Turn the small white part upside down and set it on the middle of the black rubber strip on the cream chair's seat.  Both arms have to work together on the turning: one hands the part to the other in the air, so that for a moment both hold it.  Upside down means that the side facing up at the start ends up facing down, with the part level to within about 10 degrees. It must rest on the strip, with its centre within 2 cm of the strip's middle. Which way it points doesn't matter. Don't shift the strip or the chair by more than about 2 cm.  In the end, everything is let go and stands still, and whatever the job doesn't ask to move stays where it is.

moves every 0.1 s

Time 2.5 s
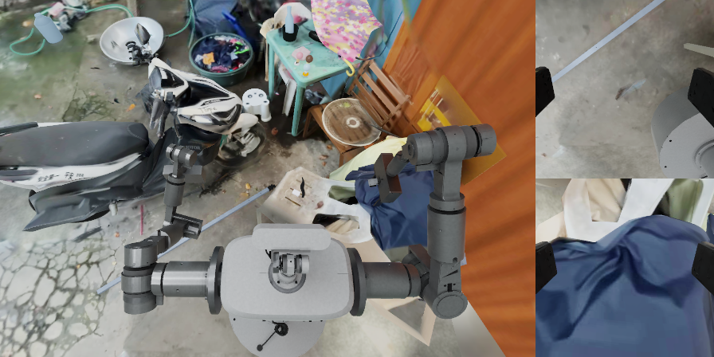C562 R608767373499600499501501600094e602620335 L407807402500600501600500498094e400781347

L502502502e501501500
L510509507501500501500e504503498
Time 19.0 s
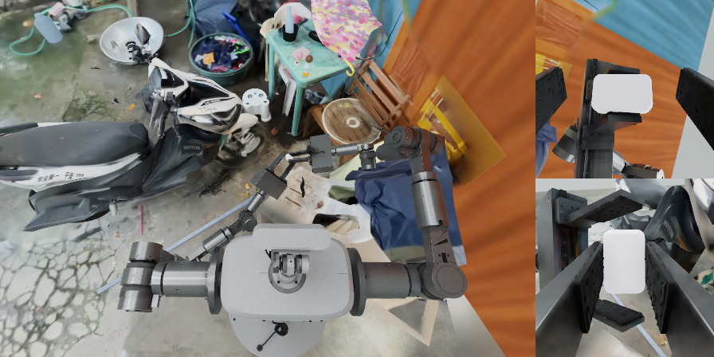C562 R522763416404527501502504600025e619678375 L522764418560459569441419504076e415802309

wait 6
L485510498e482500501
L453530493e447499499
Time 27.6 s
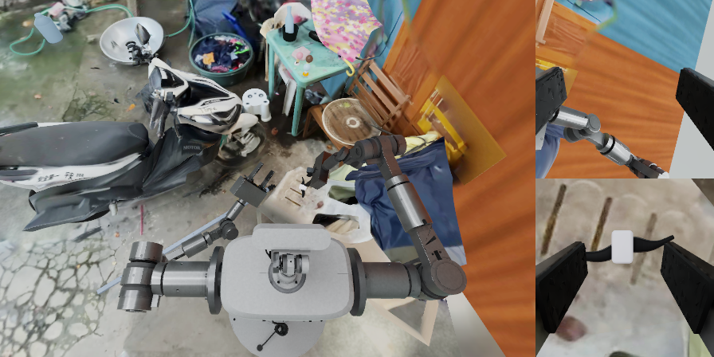C562 R550826421466594509525500597050e595685377 L498778414560460569442419505076e389800309

hold
hold
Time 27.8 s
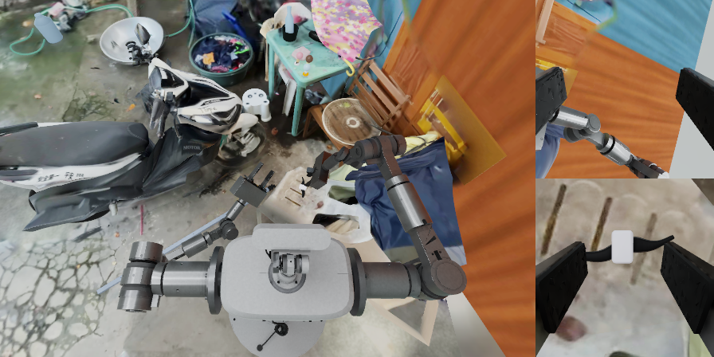C562 R550826421466594509525500597050e595685377 L498778414560460569442419505076e389800309

hold
hold
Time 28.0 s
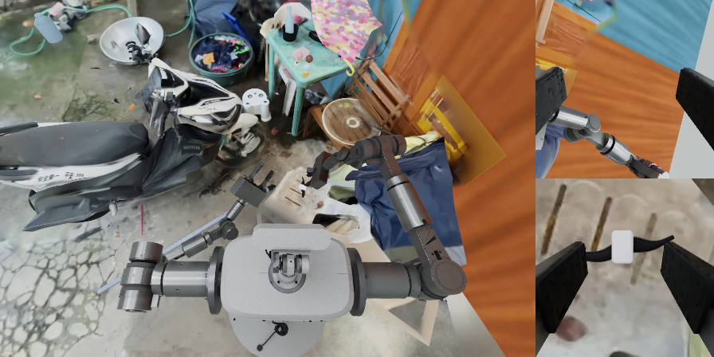C562 R550826421466594509525500597050e595685377 L498778414560460569442419505076e389800309

hold
hold
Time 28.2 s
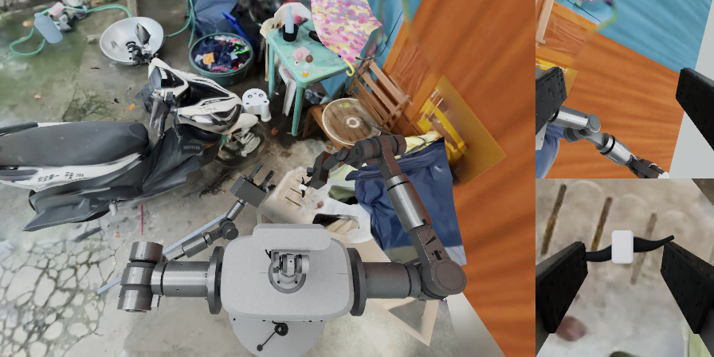C562 R550826421466594509525500597050e595685377 L498778414560460569442419505076e389800309

hold
hold
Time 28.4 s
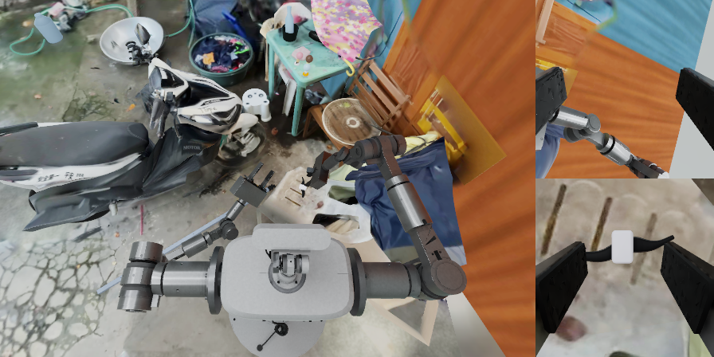C562 R550826421466594509525500597050e595685377 L498778414560460569442419505076e389800309

hold
hold
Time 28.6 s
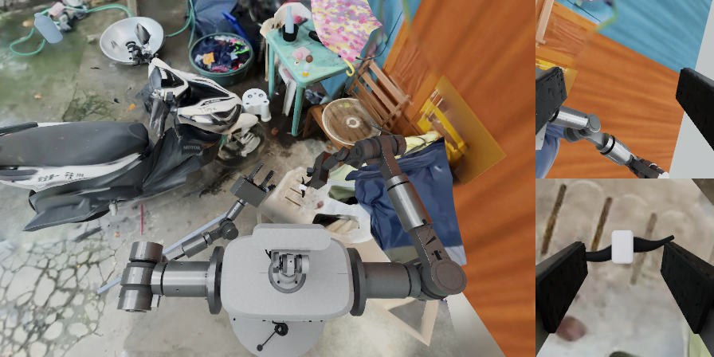C562 R550826421466594509525500597050e595685377 L498778414560460569442419505076e389800309

done
